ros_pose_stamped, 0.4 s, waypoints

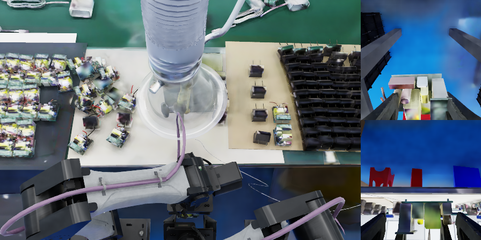R 34 22 59, 69 -1 -72, 0 100 -1, 68. L 66 25 66, 0 1 -100, 0 -100 -1, 42. Camera -86 44 909, 41 0 -91, 1 -100 0
right_pose: {position: {x: 0.0336, y: 0.0223, z: 0.0589}, orientation: {x: -0.001, y: 0.928, z: -0.006, w: 0.373}}
right_gripper: {position: 0.0680}
left_pose: {position: {x: 0.0665, y: 0.0254, z: 0.0657}, orientation: {x: -1.000, y: -0.001, z: 0.001, w: 0.007}}
left_gripper: {position: 0.0420}

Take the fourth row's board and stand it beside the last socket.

right_pose: {position: {x: 0.0338, y: 0.0235, z: 0.0594}, orientation: {x: -0.001, y: 0.928, z: -0.002, w: 0.372}}
right_gripper: {position: 0.0677}
left_pose: {position: {x: 0.0664, y: 0.0255, z: 0.0657}, orientation: {x: -1.000, y: -0.002, z: 0.001, w: 0.008}}
left_gripper: {position: 0.0306}
